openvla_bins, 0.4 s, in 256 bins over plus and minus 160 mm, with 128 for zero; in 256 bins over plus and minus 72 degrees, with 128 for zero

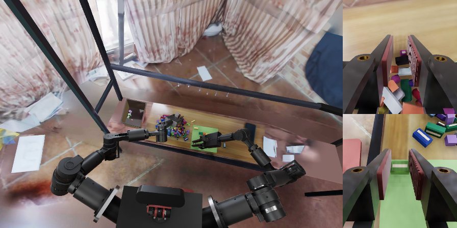R 165 214 1461, -66 24 71, 16 -88 45, 22. L 73 22 1585, 36 -16 92, 87 41 -27, 18. Camera 1435, 2 -46 -89

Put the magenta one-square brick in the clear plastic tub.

128 128 128 128 128 128 59 127 126 128 128 128 128 10
